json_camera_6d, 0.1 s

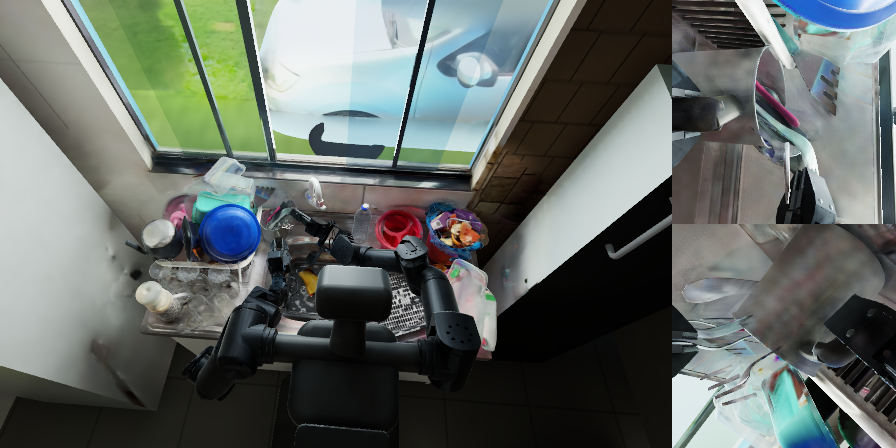R -151 -41 1349, -80 -52 28, -34 1 -94, 4. L -216 74 1381, -10 -75 65, 99 -8 7, 23. Camera 1385, 1 -53 -85
{"right": {"position": [-0.151, -0.041, 1.349], "rotation": [-0.491, 0.851, 0.186, -0.336, 0.012, -0.942], "gripper": 0.004}, "left": {"position": [-0.216, 0.074, 1.381], "rotation": [-0.003, -0.653, -0.757, 0.995, -0.081, 0.065], "gripper": 0.023}}

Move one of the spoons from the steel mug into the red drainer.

{"right": {"position": [-0.151, -0.047, 1.346], "rotation": [-0.514, 0.835, 0.196, -0.331, 0.018, -0.943], "gripper": 0.000}, "left": {"position": [-0.216, 0.074, 1.381], "rotation": [-0.004, -0.653, -0.757, 0.995, -0.080, 0.064], "gripper": 0.016}}
